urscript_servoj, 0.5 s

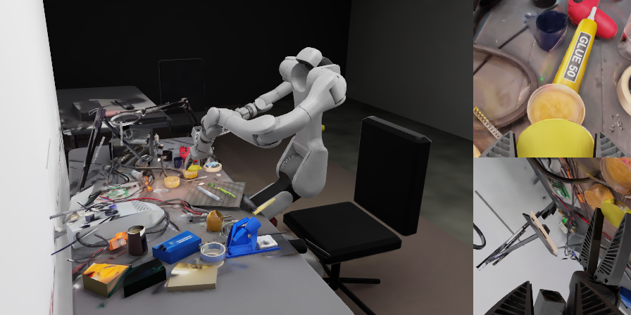R joints -169 -39 45 -119 175 -43 1, 328 -339 220, 88 44 -18, -40 49 -77, 39. L joints 25 12 77 -91 -49 56 -14, 446 -269 73, 9 -63 -77, -99 -14 1, 70. Camera 915 1625 826, -32 -88 -34, -94 34 0
servoj([-2.9577, -0.6778, 0.7791, -2.0735, 3.0568, -0.7473, 0.0170]) # right
rq_move(173) # right
servoj([0.4371, 0.2137, 1.3372, -1.5915, -0.8584, 0.9701, -0.2522]) # left
rq_move(107) # left

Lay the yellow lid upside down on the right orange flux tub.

servoj([-2.9729, -0.6918, 0.7816, -2.0735, 3.0569, -0.7459, 0.0371]) # right
rq_move(171) # right
servoj([0.4170, 0.0053, 1.3778, -1.3163, -0.8050, 0.8918, -0.2939]) # left
rq_move(136) # left
